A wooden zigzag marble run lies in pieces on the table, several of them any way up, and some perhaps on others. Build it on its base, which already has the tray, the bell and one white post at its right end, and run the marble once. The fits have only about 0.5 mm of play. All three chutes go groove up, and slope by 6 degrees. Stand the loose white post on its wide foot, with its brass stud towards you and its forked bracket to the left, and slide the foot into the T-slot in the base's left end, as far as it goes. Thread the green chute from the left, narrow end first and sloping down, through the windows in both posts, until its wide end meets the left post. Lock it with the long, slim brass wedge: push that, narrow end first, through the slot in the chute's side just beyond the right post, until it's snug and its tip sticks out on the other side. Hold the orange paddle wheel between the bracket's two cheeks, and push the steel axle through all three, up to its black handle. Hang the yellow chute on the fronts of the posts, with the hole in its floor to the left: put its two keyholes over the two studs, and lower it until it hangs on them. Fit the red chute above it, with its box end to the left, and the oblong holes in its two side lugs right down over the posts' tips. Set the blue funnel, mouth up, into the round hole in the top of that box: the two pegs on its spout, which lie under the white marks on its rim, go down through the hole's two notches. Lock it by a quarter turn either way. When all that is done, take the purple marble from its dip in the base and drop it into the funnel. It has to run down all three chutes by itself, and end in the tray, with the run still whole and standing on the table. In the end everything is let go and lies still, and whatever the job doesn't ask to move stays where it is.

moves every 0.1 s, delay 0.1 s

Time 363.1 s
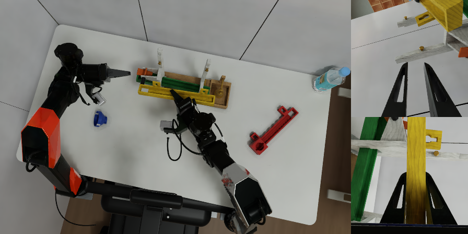C580 R498713312447515583493401513019 L464702322599511501489596525021

R503489521509500499490
R504492519507500499490
R504492515506500499490
R504494512503501499490
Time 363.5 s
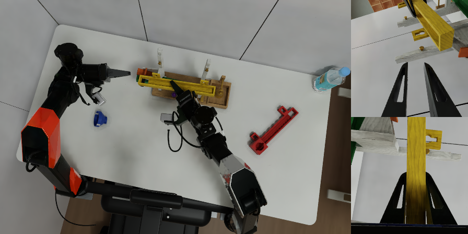C580 R499711318446509584491401504019 L464702322599511501489596525021

R504495510
R504495509
R504496509
R504497509
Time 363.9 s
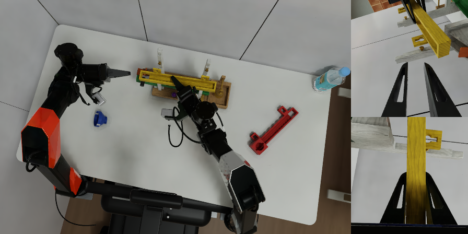C580 R500711322447508584490401503019 L464702322599511501489596525021

R504497509
R503497506
R502497503
R502496501
